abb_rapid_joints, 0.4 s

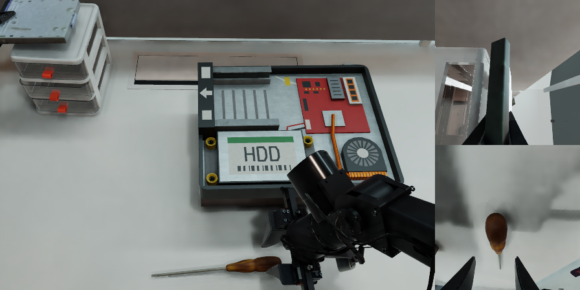R joints 32 85 49 -36 -18 117, 224 -95 55, 5 41 -91, -99 -12 -11, 37. L joints 21 145 117 27 71 -90, 628 373 178, 65 -76 -2, 5 2 100, 16. Camera -11 -3 701, 57 -1 -82, 0 -100 2
T_ROB_R: MoveAbsJ [32.3,85.0,48.8,-36.3,-18.2,116.9], vmax, fine, tool0;
T_ROB_R: g_MoveTo 36.9;
T_ROB_L: MoveAbsJ [21.1,145.3,117.3,27.3,71.3,-90.1], vmax, fine, tool0;
T_ROB_L: g_MoveTo 15.7;

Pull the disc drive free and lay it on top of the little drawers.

T_ROB_R: MoveAbsJ [34.4,89.8,43.4,-23.2,-16.2,119.9], vmax, fine, tool0;
T_ROB_R: g_MoveTo 37.0;
T_ROB_L: MoveAbsJ [21.5,146.2,115.0,31.0,71.6,-90.0], vmax, fine, tool0;
T_ROB_L: g_MoveTo 0.0;
